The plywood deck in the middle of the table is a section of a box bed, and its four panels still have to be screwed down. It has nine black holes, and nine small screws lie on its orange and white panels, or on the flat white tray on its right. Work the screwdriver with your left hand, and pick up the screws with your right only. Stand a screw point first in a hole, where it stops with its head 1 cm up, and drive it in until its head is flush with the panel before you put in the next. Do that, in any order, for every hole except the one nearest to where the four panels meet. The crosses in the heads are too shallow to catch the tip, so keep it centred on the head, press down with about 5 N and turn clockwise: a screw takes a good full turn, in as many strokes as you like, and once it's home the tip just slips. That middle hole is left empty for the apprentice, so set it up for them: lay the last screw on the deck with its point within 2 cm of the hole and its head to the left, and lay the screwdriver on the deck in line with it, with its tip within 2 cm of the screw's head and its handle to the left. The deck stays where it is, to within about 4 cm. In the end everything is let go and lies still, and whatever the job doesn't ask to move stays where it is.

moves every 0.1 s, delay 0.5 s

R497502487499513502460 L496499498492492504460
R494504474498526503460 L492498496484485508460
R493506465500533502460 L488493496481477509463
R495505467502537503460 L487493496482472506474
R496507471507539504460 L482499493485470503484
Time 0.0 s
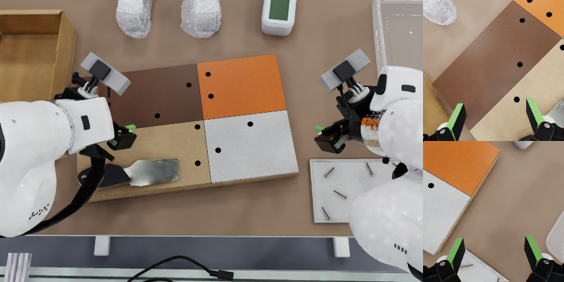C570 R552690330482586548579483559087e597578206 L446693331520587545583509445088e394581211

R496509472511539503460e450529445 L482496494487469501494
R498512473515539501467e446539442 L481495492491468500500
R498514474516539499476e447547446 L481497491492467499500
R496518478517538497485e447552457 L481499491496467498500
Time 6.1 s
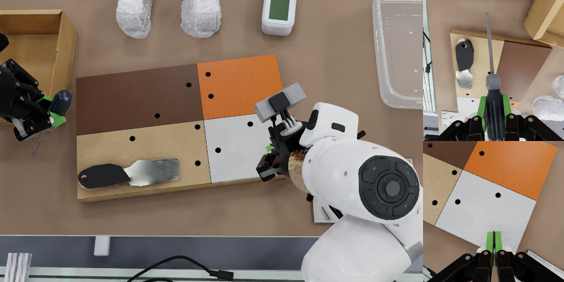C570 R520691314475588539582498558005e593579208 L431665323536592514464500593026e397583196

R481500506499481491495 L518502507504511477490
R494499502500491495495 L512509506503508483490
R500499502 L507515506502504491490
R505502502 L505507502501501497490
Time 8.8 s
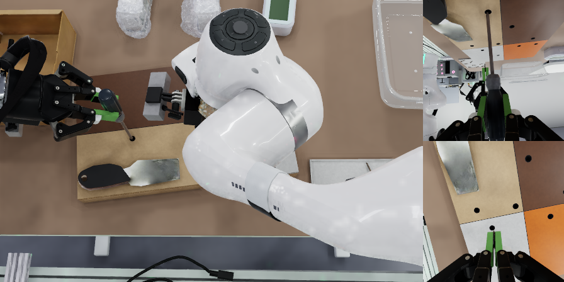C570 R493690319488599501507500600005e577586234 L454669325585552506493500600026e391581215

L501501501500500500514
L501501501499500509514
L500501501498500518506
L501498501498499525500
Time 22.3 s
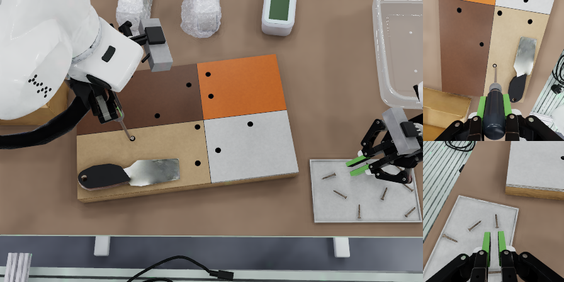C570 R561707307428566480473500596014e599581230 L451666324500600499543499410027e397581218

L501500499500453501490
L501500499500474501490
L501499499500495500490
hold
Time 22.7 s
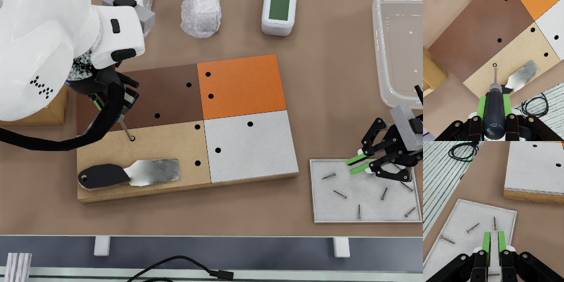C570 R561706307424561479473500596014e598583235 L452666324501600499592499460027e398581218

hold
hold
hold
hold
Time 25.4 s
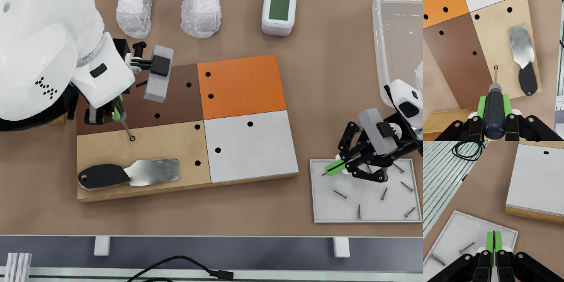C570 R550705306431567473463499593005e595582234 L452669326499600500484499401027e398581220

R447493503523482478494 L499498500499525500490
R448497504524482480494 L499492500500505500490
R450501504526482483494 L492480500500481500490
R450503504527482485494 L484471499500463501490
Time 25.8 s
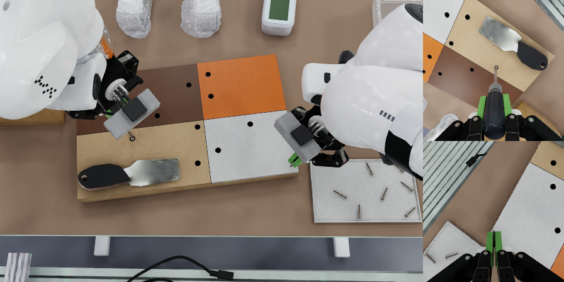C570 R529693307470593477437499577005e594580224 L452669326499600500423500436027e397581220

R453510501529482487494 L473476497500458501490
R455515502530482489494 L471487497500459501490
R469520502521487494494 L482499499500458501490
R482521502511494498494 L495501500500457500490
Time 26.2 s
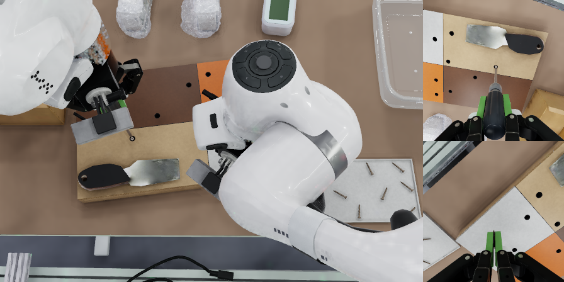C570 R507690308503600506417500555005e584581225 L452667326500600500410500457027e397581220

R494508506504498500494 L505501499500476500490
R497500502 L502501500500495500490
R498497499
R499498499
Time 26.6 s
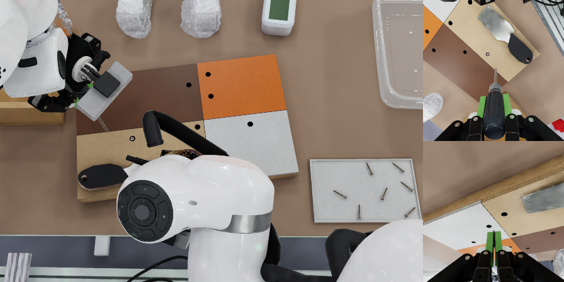C570 R488696308515588546405500531005e573585227 L441659326500600499451499413027e394581215

hold
hold
R499502499 L500500501500480500490
R499505500 L500500500500461501490
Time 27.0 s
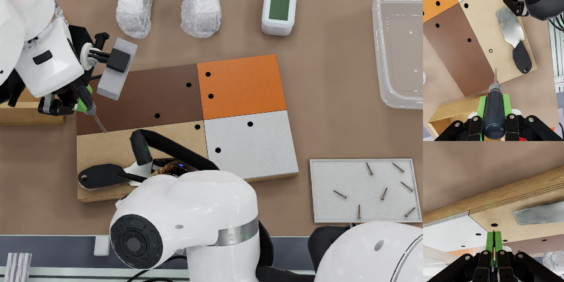C570 R485700310515584552404500527005e569587228 L441659325500600499479499402027e394581215

R499508500 L500500500501456501490
R499509501 L501500500501456501490
R499507501 L500500500501456500490
R500507501 L500500499500457500490
R500504500 L501500499500457500490
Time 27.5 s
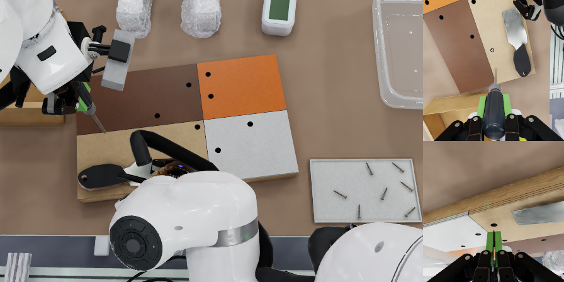C570 R485700309515584552404500528005e569587228 L440659325500600499499499400027e395581215

R499502500 L500500499500456501490
R499499500500500500514 L500500499500456501490
R499499501500500500510 L501500499500456501490
R500489501500500500509 L501500499500456500490
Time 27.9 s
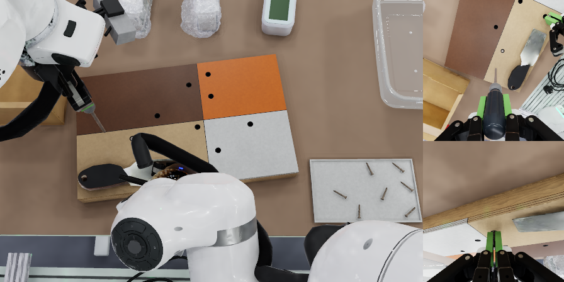C570 R485703309515584552404500528005e567588229 L441659325500600499562499422027e396581214

R500480500 L501499499501456500490
R521480495491506503506 L501499500501456500490
R540489489483513505506 L501499499500457501490
R555494489476517509505 L501501499500457501490
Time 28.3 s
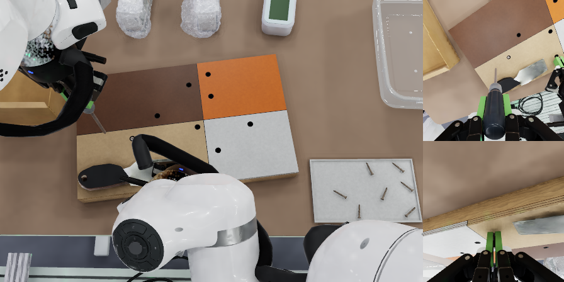C570 R485704309515584552404500528009e568588229 L441659324500600499597499477027e397581214

R555493487474519512500 L501500500500456501490
R552494486473520515500 L501499501500456500490
R549495488475520517500 L501499500500456500490
R545497489477520519500 L501500500500456500490
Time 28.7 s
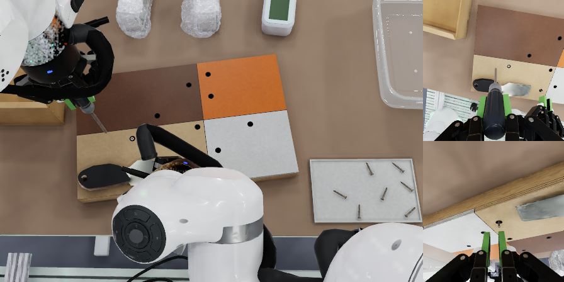C570 R490698308515588544406499534018e573585227 L442659324501600500590499543027e398581213

R545498490478520521500 L502500500500456501490
R543499491481520523500 L520500495500476501490
R543500492483521524500 L538499490500495500490
R542502491486522524500 L552500487
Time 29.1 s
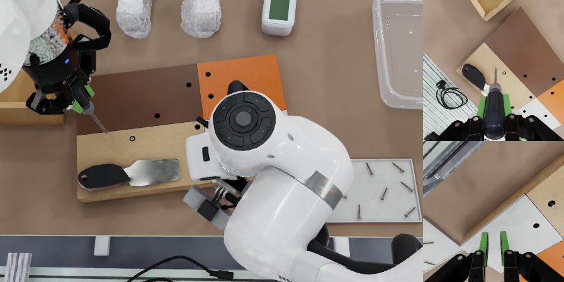C570 R513695303504600506421499561021e588580222 L442659324501600500544500590027e399581213

R541502492487523525500 L549501488
R541505492491524526500 L548502489
R541507493494524526500 L550503489
R541514492498528519500 L549505489
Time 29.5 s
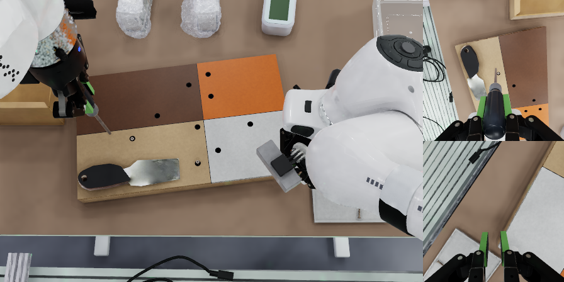C570 R532694299470594481445500584021e600579216 L447659323500600500499500600027e401581213

R540518493500532511500 L548506489
R527523494501528504500 L537510492
R515524495502523501500 L527513495
R505516501501512499500 L511509500
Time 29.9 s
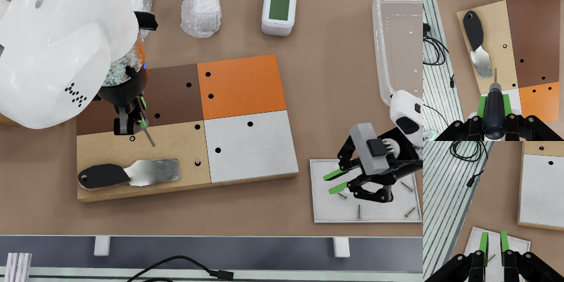C570 R550696296432572484478501598021e612579209 L468660317501600500499500600027e403581216

R499505501501503499500e495498502 L504503501
R499496503e494498501 L498497501
R501499502 L498498500
hold
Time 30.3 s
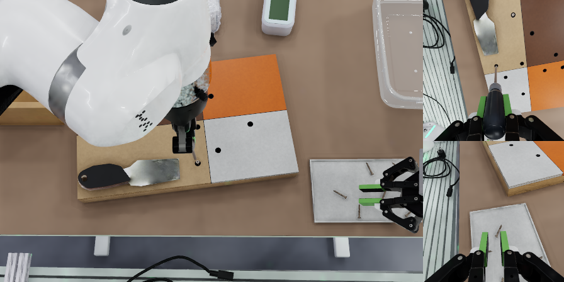C570 R564703293422561516520501598021e621582197 L486663311501600500499500600027e407582222

hold
hold
R490505503 L496502500
R479508506 L493505500
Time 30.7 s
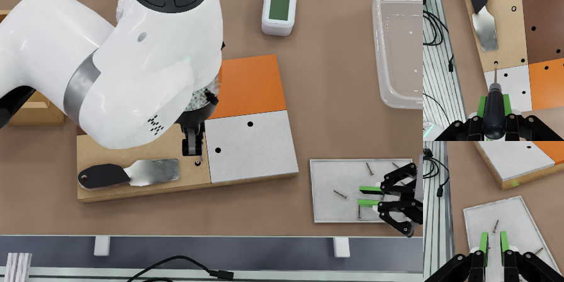C570 R565706293424561521526500596021e620582197 L488665311501600500499500600027e407582224

R478513507 L495506501
R484514507 L500506500
R495510504 L502504500
R498508501 L502504500
R501503501 L501504500500521500490
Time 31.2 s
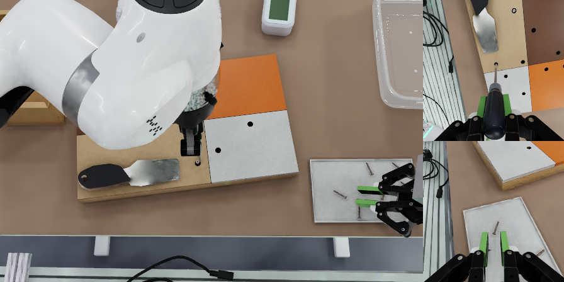C570 R562707294423561521526500596021e619581200 L487665311500600500499500600027e407582223

L501505500500541500490
R500500501500500500479 L501505500499546500490
R500500500500500500479 L500505500499546500490
R500500500500500500481 L500505500499546500490
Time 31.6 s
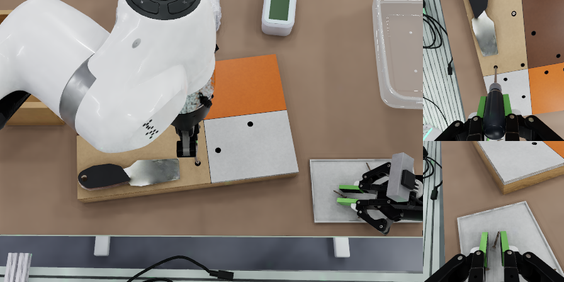C570 R557712295424562521526500596021e614580210 L486667311500600500499500600027e407582223

R501500500500500500490 L500505500499546500490
R501500500500500500494 L500505500499546500490
R500500500500500500494 L499505500499546500490
R497486502499497497494 L499505500499546500490
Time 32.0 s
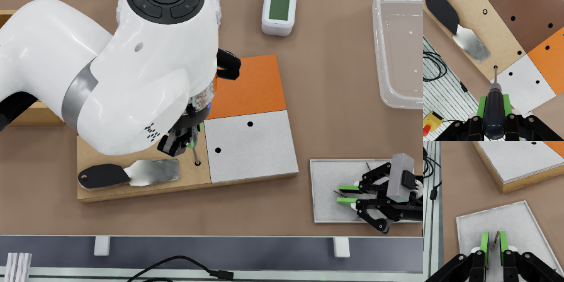C570 R557712296424561521526500596014e614580211 L486667311500600501553499585027e407582223

R493473503498493494494 L499505500499546500490
R482461509498485485494 L499505500499546500490
R476464510498478478494 L498505500499546500490
R468473513498475473494 L498505500499546500490
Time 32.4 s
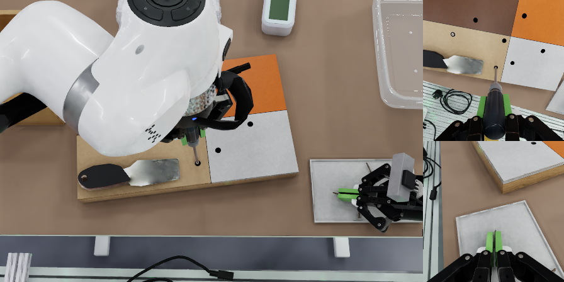C570 R557712296424561521527500596005e614580210 L486667311500600501596500530027e407582223

R467478516500476474494 L498505500499546500490
R467485515503476475494 L498505500499546500490
R465485514505476476494 L498505500499546500490
R471490511505482481494 L498505500499546500490
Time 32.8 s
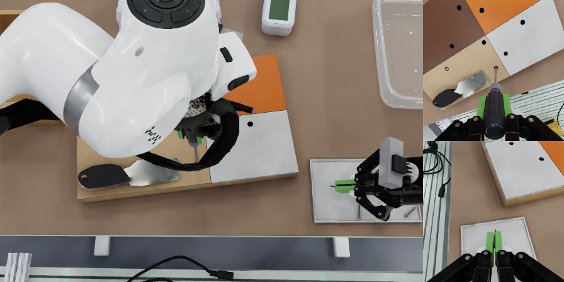C570 R552701298431572509510497599005e616580204 L486667311500600500592500460027e407582223

R479494509505487486494 L498505500499546500490
R494498504503493494494 L498505500499546500490
L499505500499546500490
R503499500 L500505500499546500490
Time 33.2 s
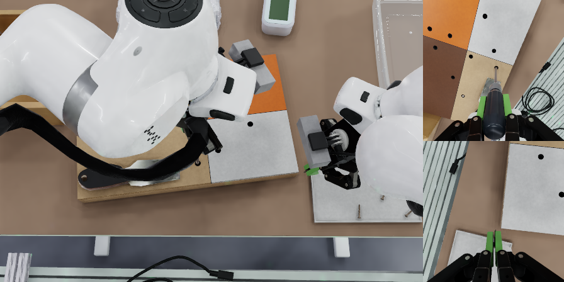C570 R537693304463592490471498596005e603578211 L486668312500600500544500410027e406582223

L500505500499546500490
L500505500499546500490
L499505500499546500490
L499505500499546500490
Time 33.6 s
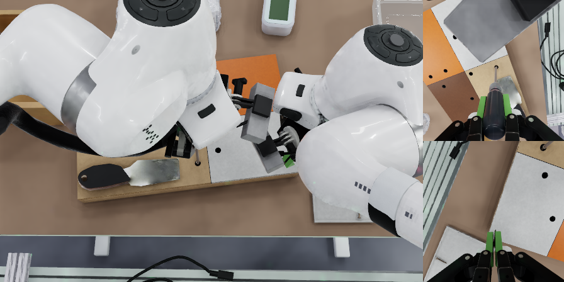C570 R529691307480598491455499589005e596579217 L486668312499600500474500403027e406582223

L499505500499546500490
L499499500500526501490
L499492500500506501490
L500493500500480501490
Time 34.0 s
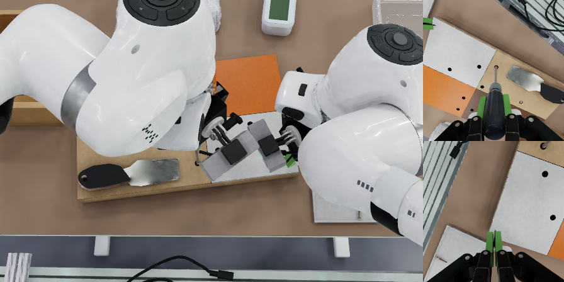C570 R529691307480597491455499589005e596579217 L486668312499600500418500443027e406582223

L501496499500459500490
L501501498500454500490
L502501498500454499490
L501500499500454499490
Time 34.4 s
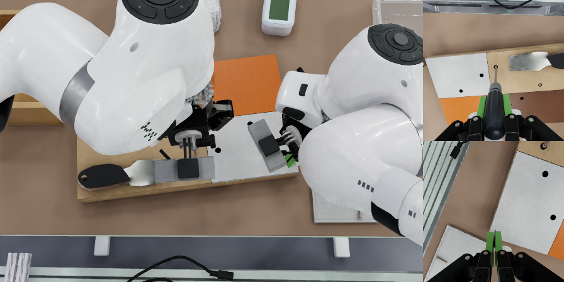C570 R529691307480597491455499590005e597579217 L486668312499600500401499489027e406582223

L501500499500454500490
L501500498500454500490
L502500498500455500490
L501500499501455500490
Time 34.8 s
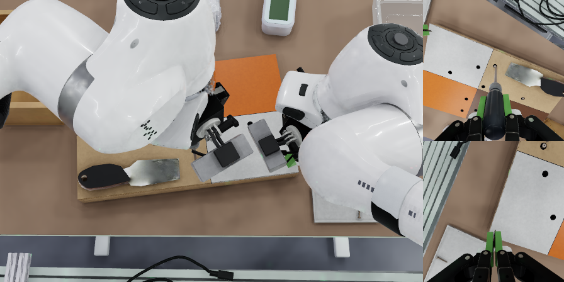C570 R529691307480597491455499590005e597579217 L485667312499600500423499437027e406582223

L501500498501454500490
L501500498501454500490
L500500499500454500490
L500501499500454500490
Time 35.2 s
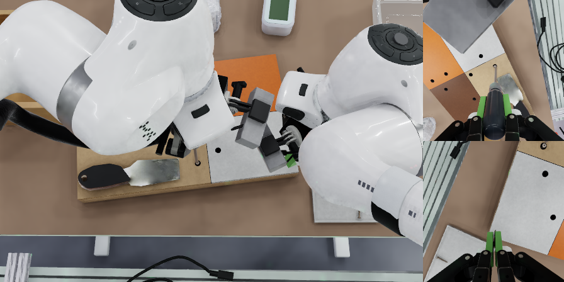C570 R529691307480597491455499590005e597579217 L485666311499600499483499402027e406582223

L501501499500454500490
L502501498500454500490
L501500499500455500490
L501500499500475501490
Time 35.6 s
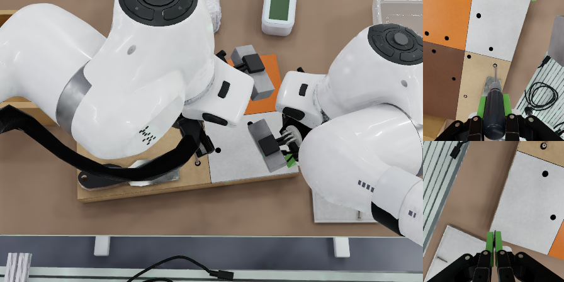C570 R529691307480597491455499590005e597579217 L485666310500600499551499414027e406582222

L501500499501495501490
hold
hold
hold
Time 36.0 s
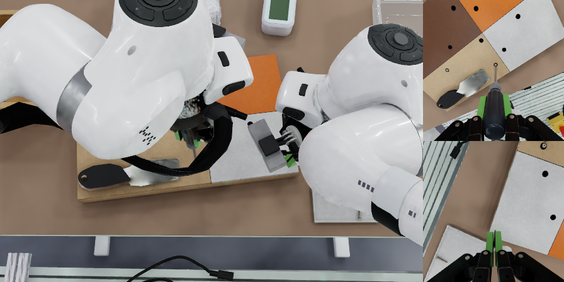C570 R529691307480597491455499590005e597579217 L485667310501600499595499468027e406582222

hold
L501502501
L501504502
L501506502
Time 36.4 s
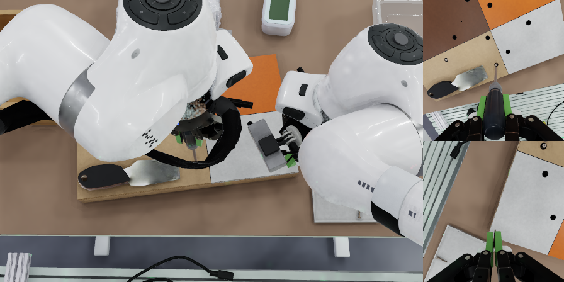C570 R529691307480597491455499590005e597579217 L485667309500600500598500481027e406582222

L501506502
L501505501
L501504500
L500504501499520500490
L500505501499540500490
L499505502499546499490
L499505502499546499490
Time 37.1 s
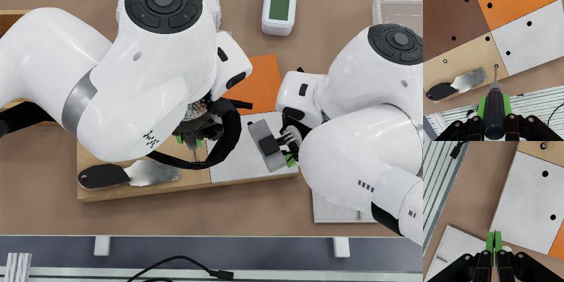C570 R529691307480597491455499590005e597579217 L485668310500600500598500481027e406582222

L500505501499546499490
L500505501499546500490
L500505501499546500490
L500504501499547500490
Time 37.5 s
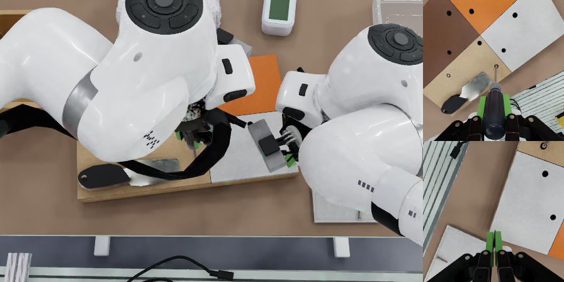C570 R529691307480597491455499590005e597579217 L485669310500600500583500445027e406582222

L500504501499547500490
L500505501499546500490
L501504501499546500490
L501504501499546500490
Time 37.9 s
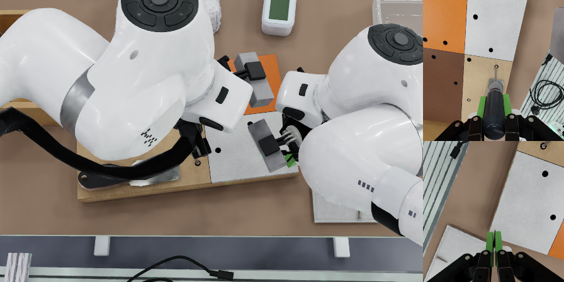C570 R529691307480597491456499590005e597579217 L485669312500600500519500402027e406582223

L501504501499546501490
L501504501499546501490
L501504501499546500490
L501504501498546500490
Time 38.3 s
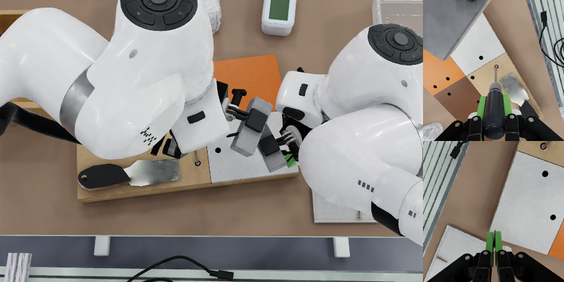C570 R529691307480597491456499590005e597579217 L485669312500600500457500409027e406582223

L501498500499526500490
L501492499499506500490
L492481509500481500490
L483474520499463500490
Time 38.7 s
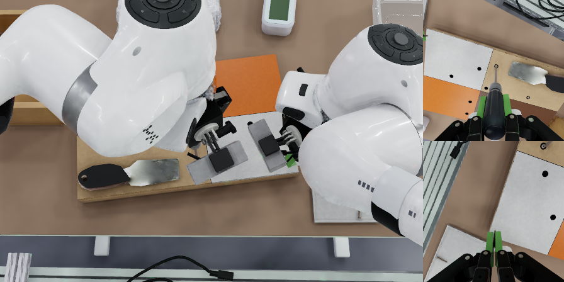C570 R529691307480597491456499590005e597579217 L486669313499600501409499459027e406582224

L474478532499459500490
L473487536499459500490
L476496534500459500490
L478498529500459501490
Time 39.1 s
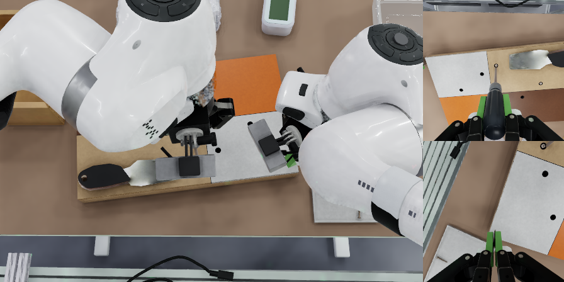C570 R529691307480597491456499590005e597579217 L486667314499600500401499483027e406582225

R496500501503495495494 L490498513500458501490
R491499502505489490494 L498499503499457500490
R478500506510483485494 L503500496500458500490
R470500510512479483494 L501500497500458500490
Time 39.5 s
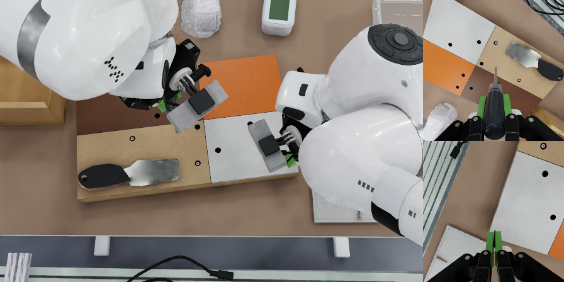C570 R529691307480597491456499590005e596579217 L475659327500600500430500429027e405582228

R465502511515478483494 L501500498500457500490
R464503512516479484494 L501500498500457500490
R465504513518479486494 L502500498500458500490
R463506512519479488494 L502500498500458501490
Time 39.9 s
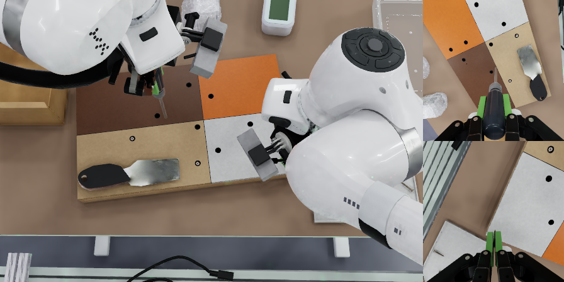C570 R527691307490599495445499583005e594579218 L470659332500600499487499401027e405583231

R465510511520479490494 L502500498500457501490
R466513511520478491494 L502500498500457501490
R476517509515485495494 L502500499500457500490
R486518507510492498494 L502500499501458500490
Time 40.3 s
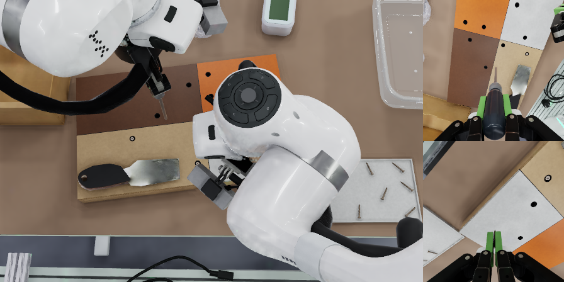C570 R512692311512598517420499560005e585581223 L470659331500600499551499414027e405583230

R496509506504496499494 L502500499501477500490
R499502503 L501500499500495501490
R500498501
hold
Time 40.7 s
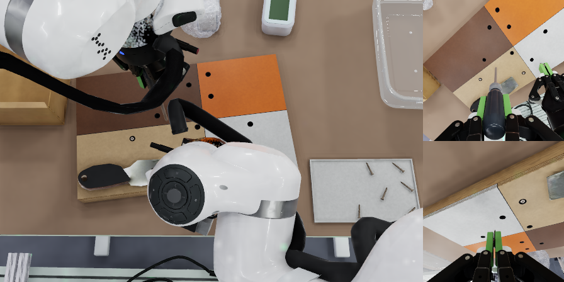C570 R496698315515586548405500530005e577584228 L471659330501600499596499471027e405583230

hold
hold
hold
hold
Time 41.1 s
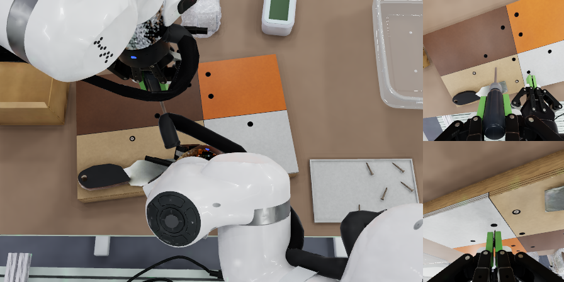C570 R495700316514584552404499527005e574585229 L471659330500600500600500491027e405583230

hold
hold
R500503501 L501501500500481500490
R501506500 L502500500500462500490
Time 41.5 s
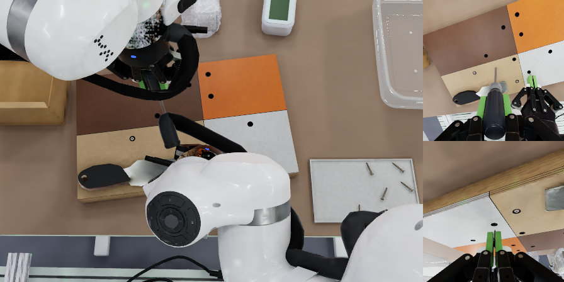C570 R496700316514584552404499527005e574585229 L471659330500600500600500491027e406583230

R500508500 L502500500500457500490
R500507500 L502500500501458500490
R500507501 L502500500501458500490
R500507501 L502500500500457500490
R500505500 L502500500500457500490
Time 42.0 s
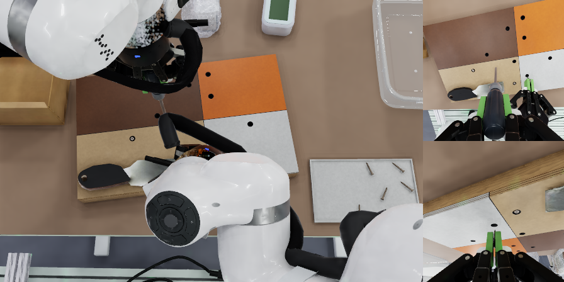C570 R496701316514585551404500527005e574585229 L472659330500600500599500512027e406583230

R500501500 L502500501500457500490
R500498500501500500514 L501500501500457500490
R500498500501500500509 L501500501500458501490
R500489500501500500509 L501500501500477500490
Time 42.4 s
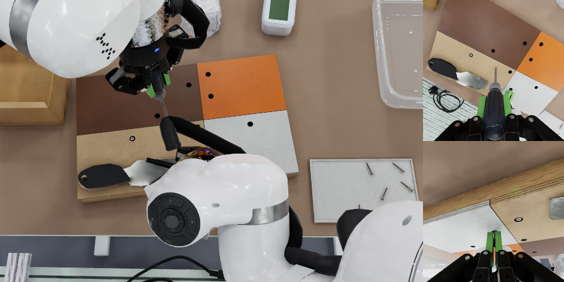C570 R496704316515585551404500527005e573586231 L473659330500600500571500570027e406583231

R500479501 L501500500500495500490
R521480497491507503500
R541490492482514506500
R555494491476518509500
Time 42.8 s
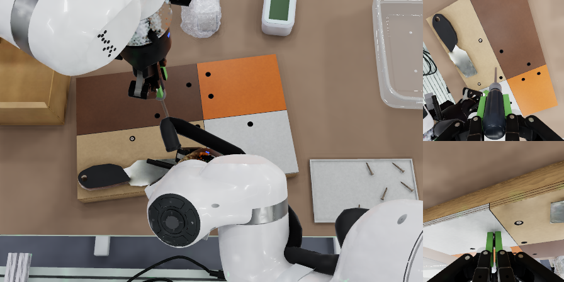C570 R496704316515585551404500527009e573586231 L473659331500600500513500599027e406583231

R555493490475520512500
R553495487475522515500 L520501490
R553496490478523516500 L540501481
R554498489481524517500 L555504475
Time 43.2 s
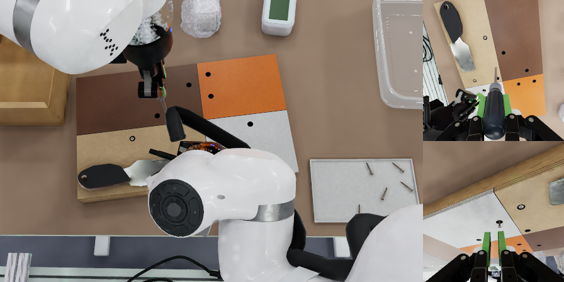C570 R501698315516588544406499535014e577584228 L473659331500600500501500600027e406583232

R553498488483525517500 L552506478
R555499488488527517500 L537513485
R555501488491529516500 L528517489
R556503488497532509500 L512511497
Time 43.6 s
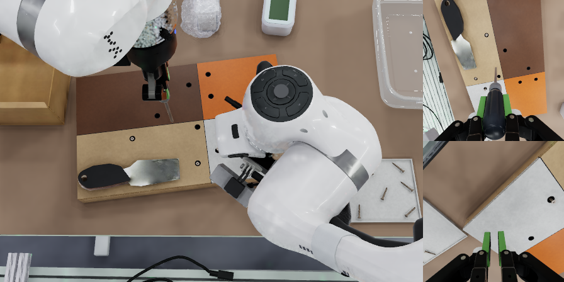C570 R524696311505600507423499564014e589580222 L478659328500600500501500600027e407584232

R557503489500534503500 L503503501
R553505488501534497500 L498497502
R553507488501534495500 L499498500
R549509491500534492500
